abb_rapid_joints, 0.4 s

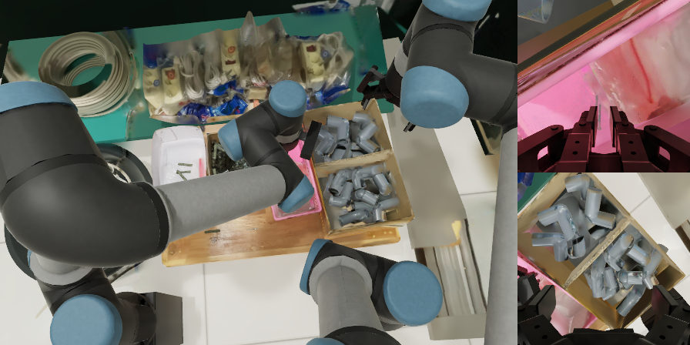R joints -203 -116 115 -89 -90 17, 335 -309 306, -1 0 -100, -65 -76 1, 85. L joints -241 -66 109 -133 -90 54, 384 -115 40, 0 0 -100, -90 43 0, 13. Camera -9 -24 933, 37 -2 -93, -10 -99 -1
T_ROB_R: MoveAbsJ [-203.5,-115.5,115.1,-88.9,-90.0,17.2], vmax, fine, tool0;
T_ROB_R: g_MoveTo 85.0;
T_ROB_L: MoveAbsJ [-241.3,-66.0,109.4,-133.3,-90.2,54.3], vmax, fine, tool0;
T_ROB_L: g_MoveTo 13.4;

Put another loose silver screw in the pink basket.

T_ROB_L: MoveAbsJ [-241.3,-73.3,104.4,-121.0,-90.2,54.4], vmax, fine, tool0;
